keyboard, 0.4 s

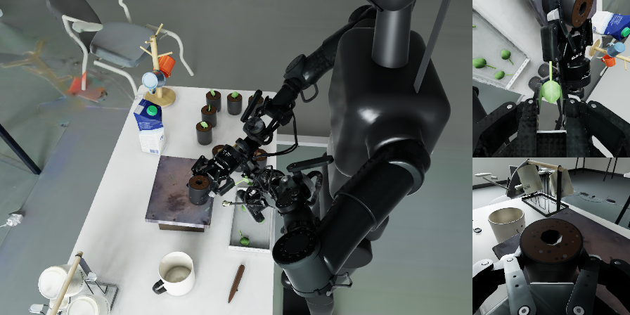R -114 926 714, -68 31 -67, -70 0 71, 63. L 36 846 699, -34 67 66, -52 -72 45, 27. Camera 1057, 0 73 68, 100 0 0

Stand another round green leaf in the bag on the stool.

R> x11 L> a47 r26 w8 i20 q28 l20 x2
